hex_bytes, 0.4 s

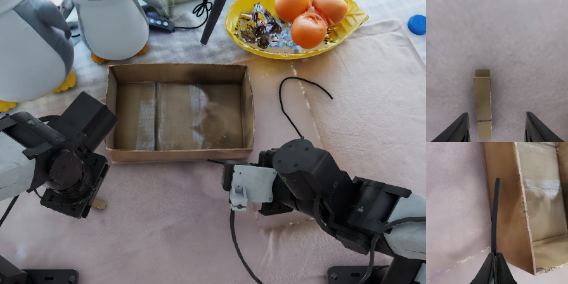R 97 646 199, -51 71 49, 7 -53 85, 3. L -180 679 159, 2 100 1, 33 -2 94, 44. Camera 709, 5 93 36, 100 -5 0

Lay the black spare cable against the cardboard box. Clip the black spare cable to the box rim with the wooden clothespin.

800800800800800800FFF7FC7F97FE7FF7FE8028D7
